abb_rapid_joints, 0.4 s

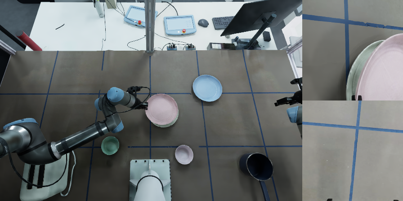R joints 89 -96 97 -90 135 -2, 446 -816 203, -2 2 -100, 8 -100 -2, 88. L joints -35 -129 -80 -135 -122 -78, 458 30 91, -1 -50 -86, -3 -86 50, 3. Camera 192 -5 1068, 31 0 -95, -1 -100 0
T_ROB_R: MoveAbsJ [88.9,-96.4,97.1,-89.6,135.3,-2.4], vmax, fine, tool0;
T_ROB_R: g_MoveTo 88.4;
T_ROB_L: MoveAbsJ [-34.5,-128.6,-79.8,-135.3,-122.4,-78.5], vmax, fine, tool0;
T_ROB_L: g_MoveTo 3.1;

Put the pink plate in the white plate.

T_ROB_L: MoveAbsJ [-33.5,-129.6,-79.1,-136.1,-121.2,-80.5], vmax, fine, tool0;
T_ROB_L: g_MoveTo 0.1;
